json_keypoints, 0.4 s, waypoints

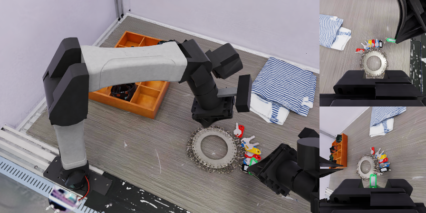R 179 -142 107, 55 40 -74, -7 -85 -52, 18. L 257 15 129, 6 -47 -88, -99 -13 0, 13. Camera -126 -3 719, 53 22 -82, 40 -92 1
{"right": {"points": [113.4, -190.4, 195.0, 180.3, -126.1, 116.5, 177.4, -158.4, 96.8]}, "left": {"points": [249.5, 71.7, 234.6, 240.3, 12.8, 129.2, 273.2, 17.2, 129.0]}}

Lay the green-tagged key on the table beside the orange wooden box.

{"right": {"points": [115.1, -186.6, 202.2, 181.6, -141.0, 112.7, 179.3, -158.9, 104.1]}, "left": {"points": [244.9, 137.6, 247.3, 243.0, 69.7, 146.9, 276.3, 77.9, 146.6]}}
